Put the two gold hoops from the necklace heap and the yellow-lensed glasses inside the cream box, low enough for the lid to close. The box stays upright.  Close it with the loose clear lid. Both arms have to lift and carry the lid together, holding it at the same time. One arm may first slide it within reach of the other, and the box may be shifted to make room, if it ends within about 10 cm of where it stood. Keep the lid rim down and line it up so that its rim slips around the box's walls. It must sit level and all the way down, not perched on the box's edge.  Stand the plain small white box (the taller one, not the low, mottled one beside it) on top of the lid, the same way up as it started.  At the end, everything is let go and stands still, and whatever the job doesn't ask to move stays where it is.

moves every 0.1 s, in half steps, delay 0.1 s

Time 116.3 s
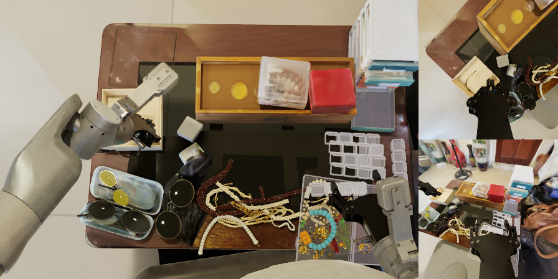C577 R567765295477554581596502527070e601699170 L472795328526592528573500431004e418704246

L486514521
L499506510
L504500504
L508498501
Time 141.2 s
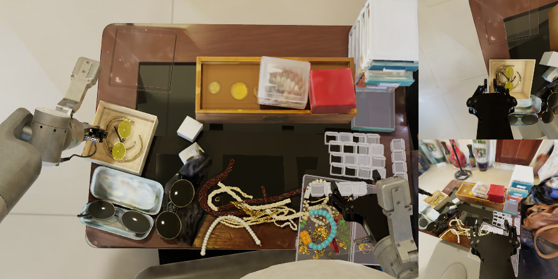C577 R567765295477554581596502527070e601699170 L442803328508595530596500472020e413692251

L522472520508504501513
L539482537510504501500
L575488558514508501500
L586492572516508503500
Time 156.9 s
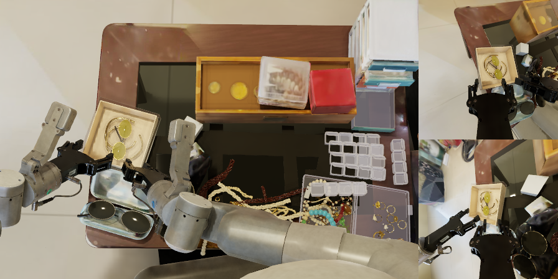C577 R467799308458576550584553490033e569726255 L444803316541577548589478459067e403695230

R544464501501498492500 L502472506498502504486
R566462499503496488500 L523470510494504506486
R598460496507494481500 L562468519491506513490
R620456493506492477500 L584470528487508519500
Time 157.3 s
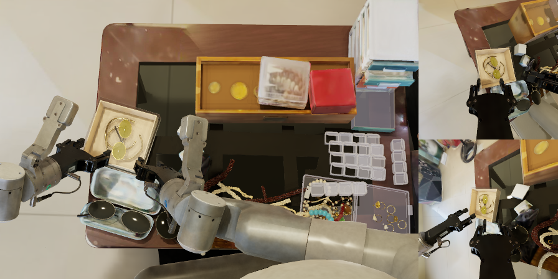C577 R476791307462577550587548493034e579725257 L446799317537581545589481459055e403693232

R634462492506492477500 L623472537486512521500
R640470491506492477500 L634478542484514523500
R643480487506492475500e609474478 L644484543484516521500e587548590
R644480489506492475500e606470468 L638490543484514523500e607548590
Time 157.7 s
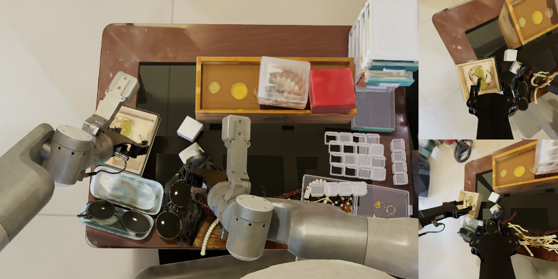C577 R501783305470580552594534501034e599720258 L467795322525592531589492454054e412696244

R645482485504494478500 L623498533485510519500
R648480489504494478500 L608498528487510517500
R646480489506494475500 L572510524493506513500
R646480489506494475500e593432461 L554524518494504506500
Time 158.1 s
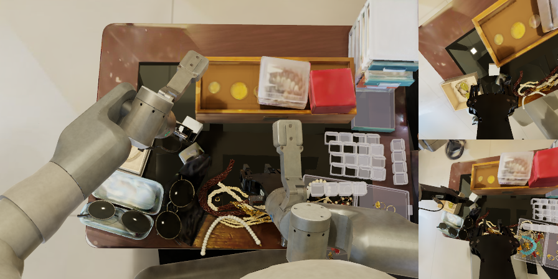C577 R528778302479582554598520507034e619711253 L488795328513597520586499449054e431703259

R631484486504494478500e583432457 L521532506e538494527
R621486487502496480500 L508528503e521490518
R595488489503496484500 L498516506
R580490494503496486500 L500506502
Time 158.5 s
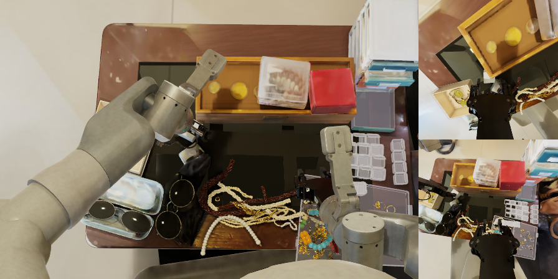C577 R552775300488582556599506512034e634699247 L492801329511598517586500448054e439703264

R556494494501498490500
R540496495502498494500
R520500496
R514502497 Le498490506
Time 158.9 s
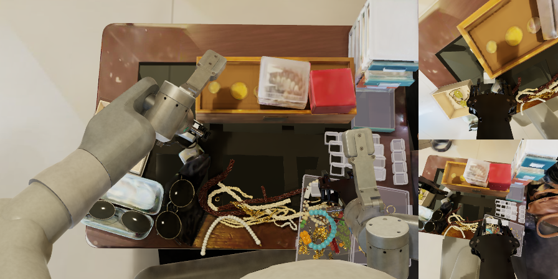C577 R561773299491582557599501515034e640691245 L492801329511598517586500448054e439702264

R508502497 Le498490506
R508502499 L498498504
R506502500
R506502500
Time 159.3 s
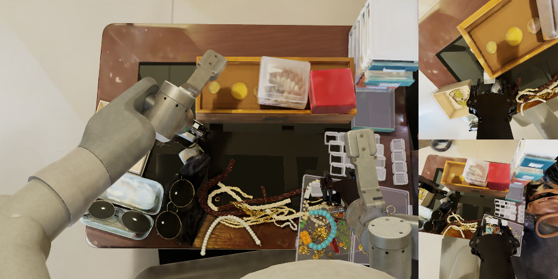C577 R561773299491582557599501515034e640690245 L492801329511598517585500448054e439701265

R506502500
R506502500
R506502500
R506502500
R506502500
R504502500
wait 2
L500512500
L498526498
